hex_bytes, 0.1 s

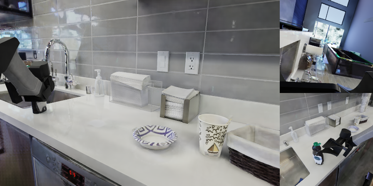R -514 108 811, -91 -10 39, -1 -96 -28, 50. Camera 304, 1 22 98, 100 -2 0

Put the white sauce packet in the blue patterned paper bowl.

8208356F98017CD8D951C
